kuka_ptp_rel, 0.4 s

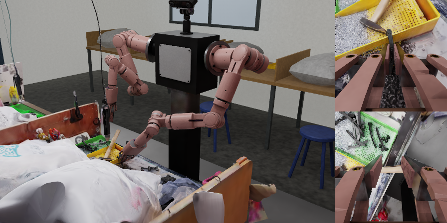R joints -93 119 104 -148 -25 127 44, 298 -303 152, 13 -4 -99, -91 -41 -10, 33. L joints -118 -98 145 -65 -48 40 58, 424 -45 43, 0 -70 -72, -94 25 -25, 7. Torso joints 155. Base. Camera 1342 1167 852, -67 -65 -34, -70 72 0

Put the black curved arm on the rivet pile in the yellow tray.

R: GRIP(32.6)
L: PTP_REL {A1 -0.47, A2 2.17, A3 1.17, A4 -10.21, A5 5.60, A6 6.20, A7 -11.82}
L: GRIP(0.0)
